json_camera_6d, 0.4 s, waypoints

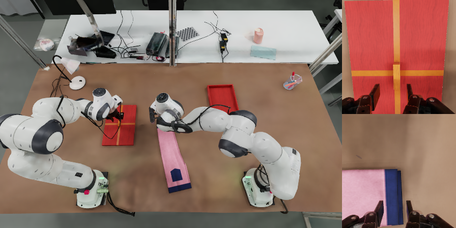R -47 66 1343, 0 44 90, -16 -88 44, 40. L -383 44 1293, 0 46 89, 100 -2 1, 47. Camera 1271, 0 -45 -89
{"right": {"position": [-0.047, 0.066, 1.343], "rotation": [-0.987, 0.143, -0.068, -0.158, -0.884, 0.440], "gripper": 0.040}, "left": {"position": [-0.383, 0.044, 1.293], "rotation": [-0.019, -0.886, 0.463, 1.000, -0.018, 0.007], "gripper": 0.047}}

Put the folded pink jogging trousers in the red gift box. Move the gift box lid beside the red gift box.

{"right": {"position": [-0.051, 0.074, 1.361], "rotation": [-0.988, 0.139, -0.070, -0.155, -0.884, 0.440], "gripper": 0.036}, "left": {"position": [-0.380, 0.067, 1.344], "rotation": [-0.019, -0.890, 0.456, 1.000, -0.018, 0.008], "gripper": 0.043}}
